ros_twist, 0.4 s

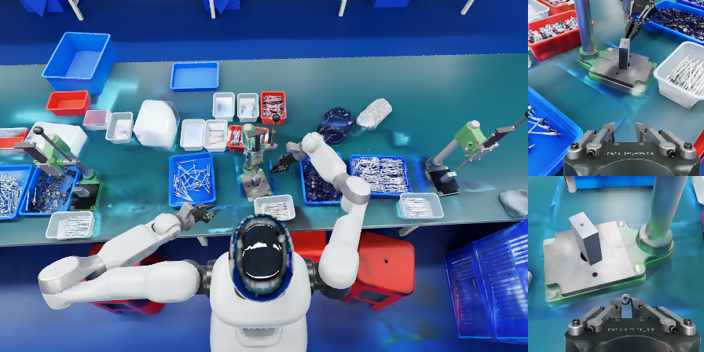R 604 -79 50, -4 60 -80, 100 6 0, 13. L 370 186 137, 53 -53 -67, -71 -71 0, 27. Camera -143 11 1407, 47 -3 -88, -3 -100 2

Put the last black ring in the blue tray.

right_twist: {linear: {x: -0.028, y: -0.137, z: 0.035}, angular: {x: 0.00, y: 0.01, z: -0.11}}
right_gripper: {position: 0.000}
left_twist: {linear: {x: 0.000, y: 0.000, z: 0.000}, angular: {x: 0.00, y: 0.00, z: 0.00}}
left_gripper: {position: 0.028}
